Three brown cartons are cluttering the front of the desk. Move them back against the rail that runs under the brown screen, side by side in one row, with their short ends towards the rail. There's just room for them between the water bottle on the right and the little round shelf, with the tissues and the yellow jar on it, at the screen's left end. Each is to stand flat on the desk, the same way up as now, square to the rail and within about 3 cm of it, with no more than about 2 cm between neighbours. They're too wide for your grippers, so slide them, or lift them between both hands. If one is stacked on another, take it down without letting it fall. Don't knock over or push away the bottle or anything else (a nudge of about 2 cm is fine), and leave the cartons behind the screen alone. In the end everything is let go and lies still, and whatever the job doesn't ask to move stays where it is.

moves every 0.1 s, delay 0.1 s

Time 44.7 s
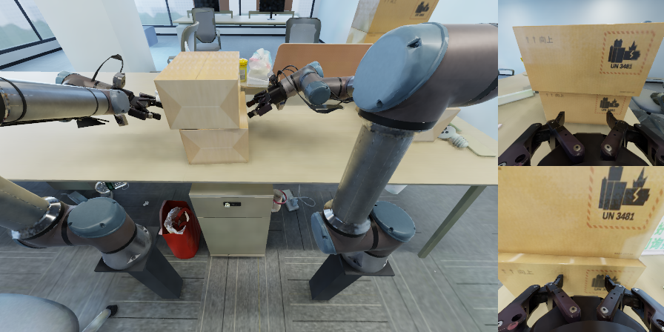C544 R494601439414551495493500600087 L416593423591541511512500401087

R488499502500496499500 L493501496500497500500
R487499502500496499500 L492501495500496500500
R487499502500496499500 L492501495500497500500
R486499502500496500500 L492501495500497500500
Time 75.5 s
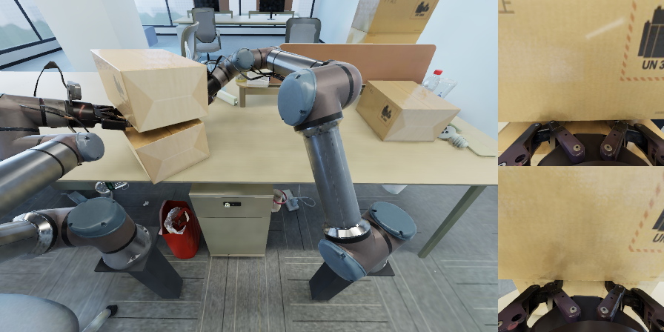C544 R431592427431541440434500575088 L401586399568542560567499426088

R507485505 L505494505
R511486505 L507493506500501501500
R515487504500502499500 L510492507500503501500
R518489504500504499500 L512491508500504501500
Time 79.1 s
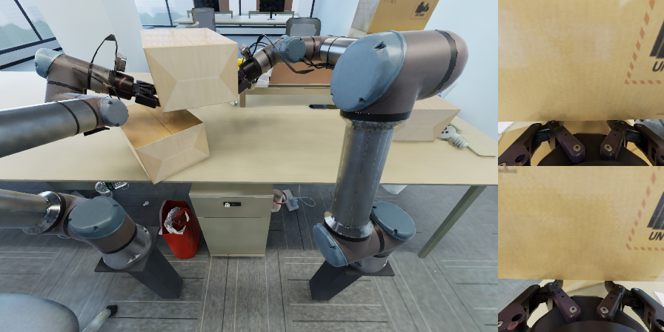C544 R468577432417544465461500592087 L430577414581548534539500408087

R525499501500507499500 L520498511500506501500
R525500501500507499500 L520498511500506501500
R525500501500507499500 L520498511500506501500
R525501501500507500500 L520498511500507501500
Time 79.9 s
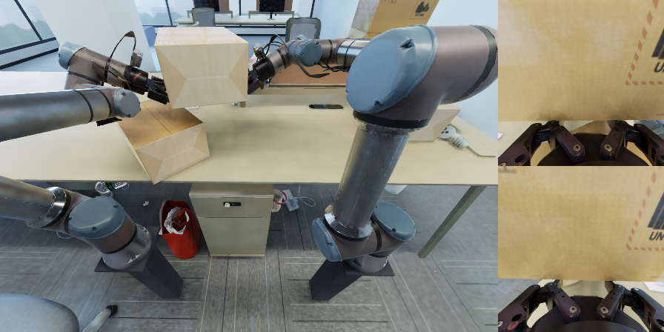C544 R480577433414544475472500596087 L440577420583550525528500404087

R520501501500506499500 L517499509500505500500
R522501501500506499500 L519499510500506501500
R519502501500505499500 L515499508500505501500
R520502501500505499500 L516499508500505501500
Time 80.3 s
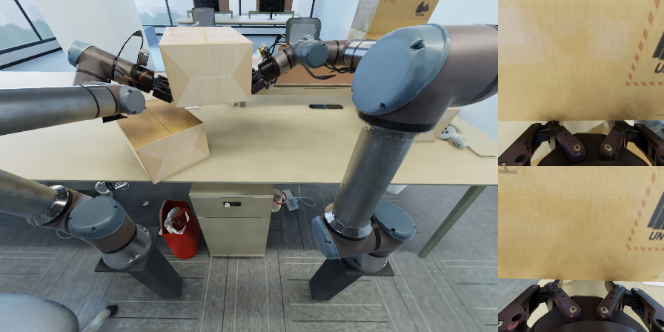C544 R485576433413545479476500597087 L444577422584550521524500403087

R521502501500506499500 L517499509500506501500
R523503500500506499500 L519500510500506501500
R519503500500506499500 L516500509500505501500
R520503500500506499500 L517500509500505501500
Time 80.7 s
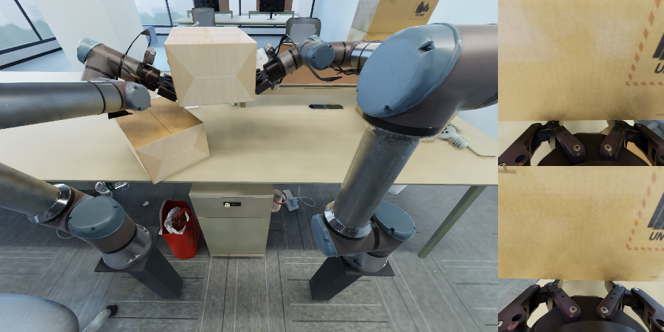C544 R489577433412545483481500598087 L448577424584551517520500402087

R521503500500506499500 L518500509500506501500
R523503500500506499500 L520500510500506501500
R520503500500505500500 L517500508500505501500
R521504500500506500500 L518501509500506501500
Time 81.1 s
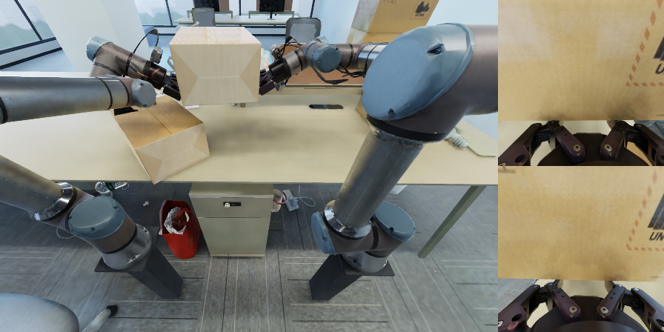C544 R494577433412546487485500599087 L452577426585552513515500401087

R521504500500506499500 L518501509500506501500
R522505500500507499500 L520502510500506501500
R519504500500506499500 L517501509500505501500
R520505500500506499500 L518502509500506501500
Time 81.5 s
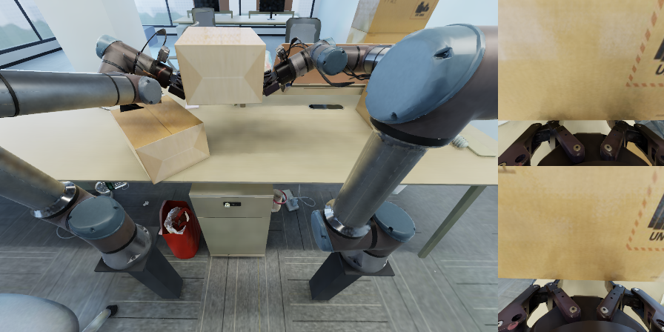C544 R499577433412546491490500600087 L456578428585552509510500401087

R521505500500506499500 L519502509500506501500
R522506500500506499500 L520502509501506501500
R520506500500506499500 L518502508501506501500
R520506500500506499500 L518502508501506501500
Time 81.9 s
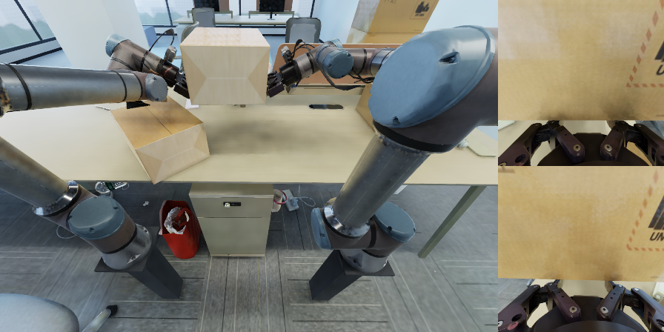C544 R503578433412546496495500600087 L460578430585553505506500400087

R519506500500505499500 L517503508500505501500
R518506500500505499500 L517503508500505501500
R517506500500505499500 L516503507500505501500
R516506499500505500500 L514503507500504501500
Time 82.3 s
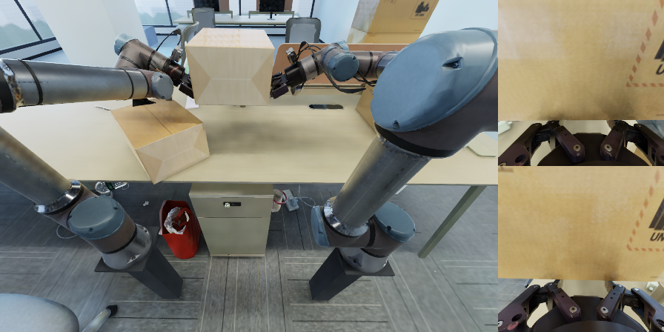C544 R508579433412547499499500600087 L464579431584554501501500400087

R512505499500504500500 L511502505500504501500
R511505499499503500500 L510502505500503501500
R510505500499503500500 L509502504500503501500
R510505500 L509502504
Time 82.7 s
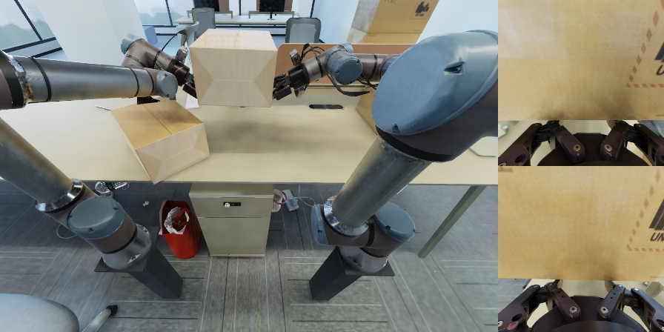C544 R510580433412547502502500600087 L467580432584555498498500400087

R510505500500503499500 L509502504500503501500
R509505500 L509501504
R509505500 L508501504
R508504500500502499500 L508501504501502501500
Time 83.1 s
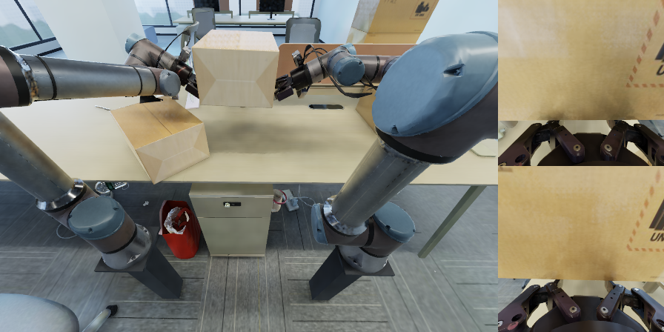C544 R512581433412547504504500600087 L469581433583555497496500400087

R506504500 L506501503
R506503499 L505501503
R505503499500502500500 L505501502500502500500
R505503499 L505501502
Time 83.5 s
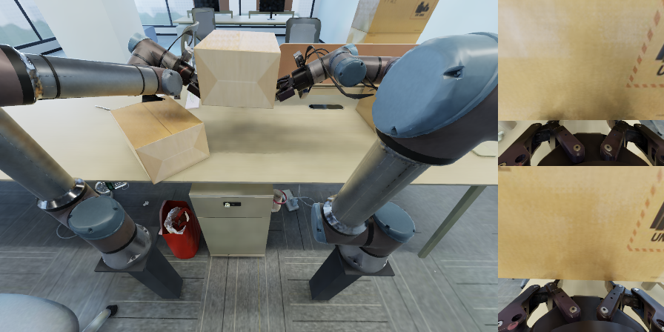C544 R514581433412548505505500600087 L470581434583556496495500400087

R505504500 L505501502
R505504500 L504500502
R505503500499502500500 L504500502
R505503500 L504500502501501500500
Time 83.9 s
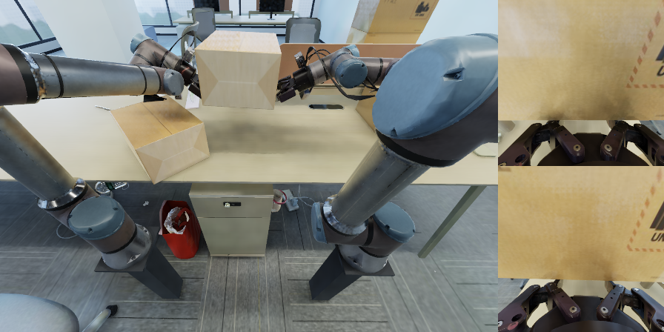C544 R515582433412548506506500600087 L471582434583556495494500400087

R505503500 L504500502
R505503500 L504500502
R504503500 L504500503501501501500
R504503500500501499500 L504501503
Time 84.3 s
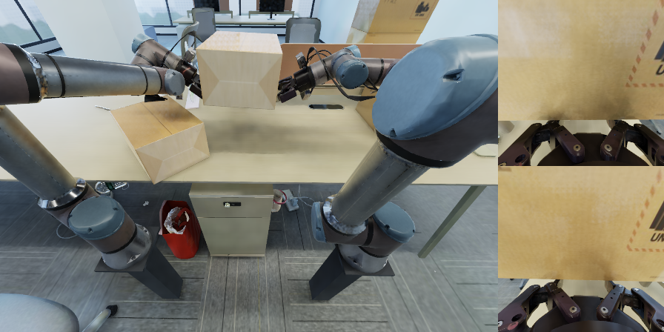C544 R516582433412548506507500600087 L472582434583556494493500400087

R504504500 L504501503500502501500
R504504499 L504501502
R504503500 L503501502
R503503500 L503500501
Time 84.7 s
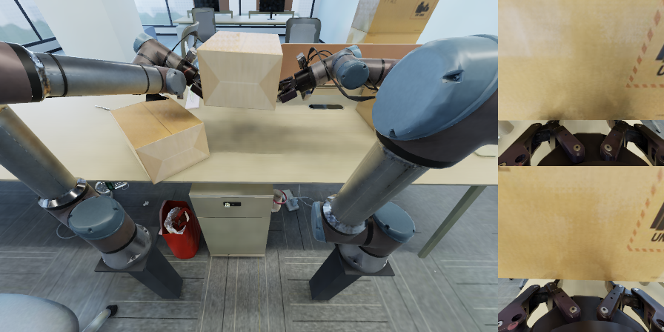C544 R516583433413548507508500600087 L473582435582556493492500400087

R502502500 L502499501
R502502500
R501502500
R501502500
R501502500
R501502500
R501502500
R501502500
hold
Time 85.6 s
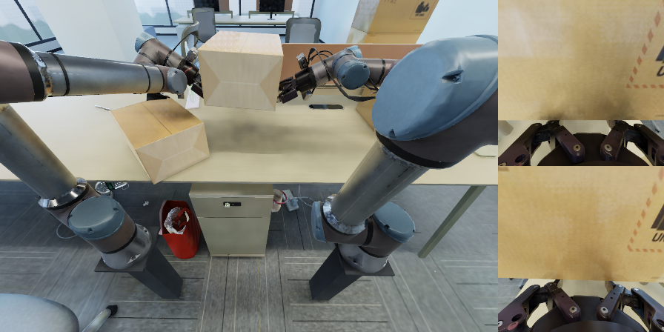C544 R517583433413548507508500600087 L473582435582556493492500400087

hold
R502502500500501500500 L502501500
R504503499 L503502501
R507504499500503500500 L506504502500502500500
R510506499500504500500 L509505503
R513508499500505500500 L513507505500504500500
R516510499500505499500 L515509506500505501500
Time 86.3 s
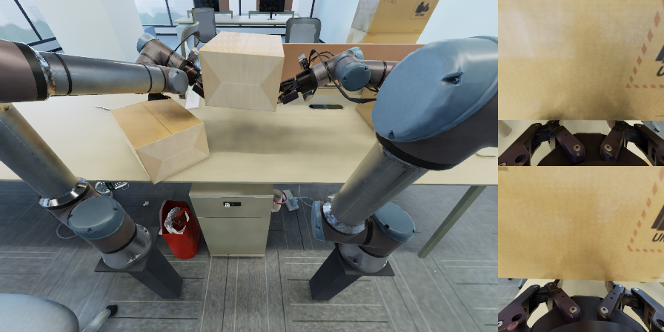C544 R518584432413548509510500599087 L475583436582556492490500400088

R518511499500505499500 L517511507500505501500
R519512499499505499500 L518512507500505501500
R517512498499505499500 L517512506500505500500
R517513498499505499500 L517513506500505500500
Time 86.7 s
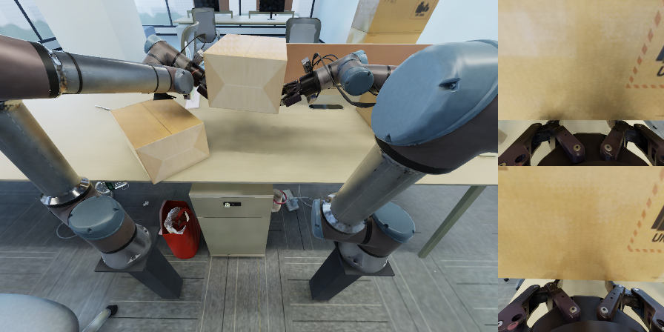C544 R522586432414549513515500599087 L479586437581557488486500401088

R517514498500505499500 L517514506500505500500
R518515498500505498500 L518514506500505500500
R515513498500505499500 L515512505500504500500
R515513498500505499500 L515513505501504500500
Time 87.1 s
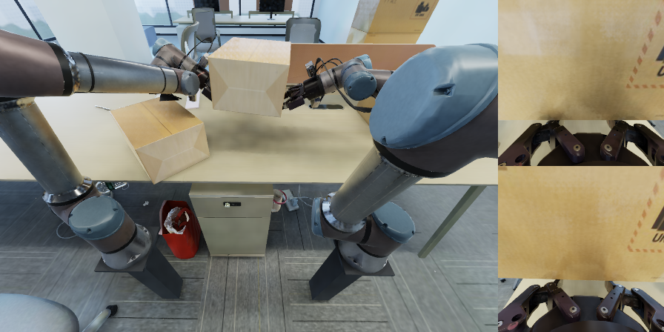C544 R526589432415550516519500598087 L483589439581557485482500402088

R515514498500505499500 L515514505501504500500
R516515498499505499500 L516515505501505501500
R517516498499505498500 L517515505500505501500
R514513499499504498500 L513512504500504500500
